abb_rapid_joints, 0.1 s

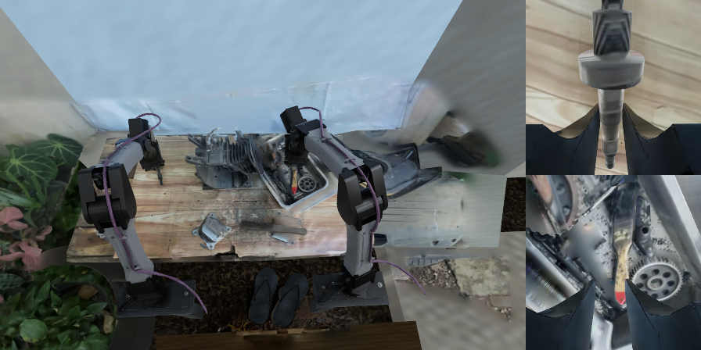R joints 21 116 96 -51 8 26, 412 -150 85, 36 0 -93, -11 -99 -4, 28. L joints 7 118 84 -29 -4 -10, 458 362 26, 44 13 -89, 30 -95 1, 20. Camera -122 -17 925, 50 -2 -86, -4 -100 0
T_ROB_R: MoveAbsJ [20.8,115.6,96.0,-50.5,7.6,26.2], vmax, fine, tool0;
T_ROB_R: g_MoveTo 27.6;
T_ROB_L: MoveAbsJ [7.0,118.3,84.4,-28.9,-3.9,-9.7], vmax, fine, tool0;
T_ROB_L: g_MoveTo 20.5;

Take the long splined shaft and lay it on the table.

T_ROB_R: MoveAbsJ [20.4,117.4,94.3,-50.2,9.2,26.8], vmax, fine, tool0;
T_ROB_R: g_MoveTo 28.3;
T_ROB_L: MoveAbsJ [7.8,119.2,84.8,-28.9,-4.6,-8.9], vmax, fine, tool0;
T_ROB_L: g_MoveTo 6.8;
